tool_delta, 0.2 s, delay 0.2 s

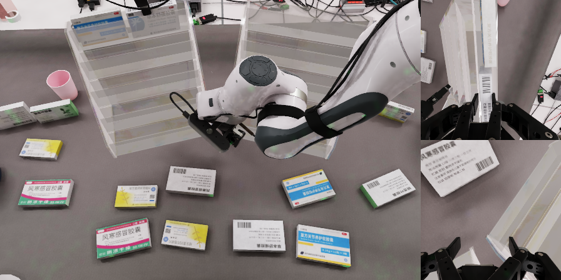R -18 745 474, -27 94 21, -74 -34 58, 88. L -178 458 666, 8 99 7, -23 -5 97, 29. Camera 799, -3 86 52, 100 4 0

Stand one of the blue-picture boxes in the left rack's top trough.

R500494509500500501499 L498488467503501501499
